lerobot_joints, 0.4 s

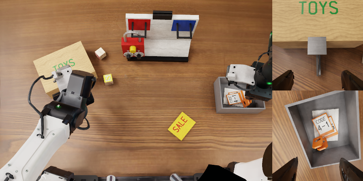R joints -16 93 73 -70 0 -90, 276 -327 143, 0 0 -100, 96 -28 0, 49. L joints -18 71 37 -26 -25 -36, 290 229 116, 56 25 -78, 42 -91 0, 54. Camera 12 24 910, 33 0 -94, -2 -100 -1
{"right_j1.pos": -16.0, "right_j2.pos": 93.1, "right_j3.pos": 73.0, "right_j4.pos": -69.8, "right_j5.pos": 0.1, "right_j6.pos": -90.1, "right_grip.pos": 54, "left_j1.pos": -18.2, "left_j2.pos": 70.6, "left_j3.pos": 36.5, "left_j4.pos": -26.3, "left_j5.pos": -25.1, "left_j6.pos": -36.0, "left_grip.pos": 59}

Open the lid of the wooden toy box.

{"right_j1.pos": -16.0, "right_j2.pos": 93.1, "right_j3.pos": 73.0, "right_j4.pos": -69.8, "right_j5.pos": 0.1, "right_j6.pos": -90.1, "right_grip.pos": 55, "left_j1.pos": -15.9, "left_j2.pos": 74.9, "left_j3.pos": 34.9, "left_j4.pos": -19.6, "left_j5.pos": -23.9, "left_j6.pos": -34.3, "left_grip.pos": 60}
